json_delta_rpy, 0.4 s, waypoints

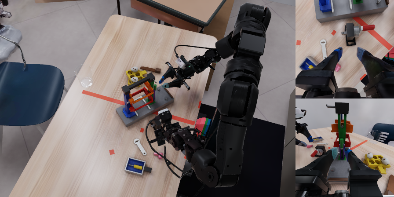R 261 -81 114, 64 77 -2, 77 -64 2, 18. L 201 115 72, 43 -44 -79, -75 -66 -4, 37. Camera 99 646 1151, 16 -52 -84, -95 -30 0

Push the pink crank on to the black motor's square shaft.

{"right": {"position": {"x": 0.0, "y": 0.1, "z": 0.0}}, "left": {"position": {"x": -1.3, "y": 33.3, "z": -8.7}, "rotation": {"roll": 22.9, "pitch": 17.1, "yaw": -14.5}, "grip": 0.58}}
